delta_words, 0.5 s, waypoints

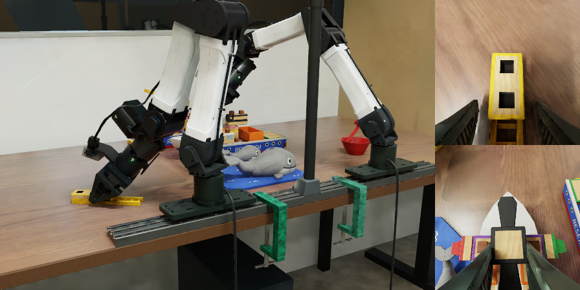R -31 222 1362, -64 70 -31, -45 -2 89, 31. L -272 357 977, -70 71 7, 9 -1 100, 55. Camera 379, 0 24 97, 100 0 0

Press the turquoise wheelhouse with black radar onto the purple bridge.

R right 3 down 1 tipnear 1 tipright 1 open 23 L left 1 tipaway 0 close 36
